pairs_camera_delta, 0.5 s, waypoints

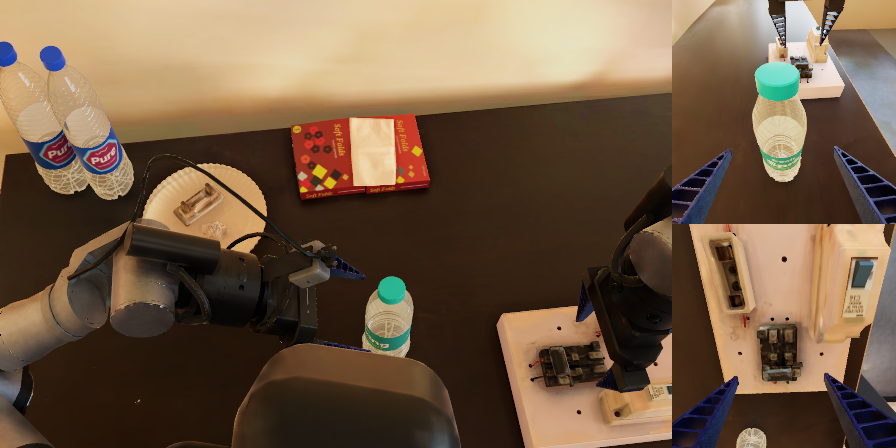R 329 161 922, 0 50 86, 12 86 -50, 87. L 32 112 912, 89 19 41, 5 86 -50, 102. Camera 994, 0 -49 -87

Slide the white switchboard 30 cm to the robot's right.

R: position x=+0 y=-19 z=-28 rotation rx=+1.1 ry=+0.1 rz=-0.1 grip=+17 | L: position x=-19 y=-12 z=-18 rotation rx=+0.7 ry=-0.1 rz=-0.2 grip=+1
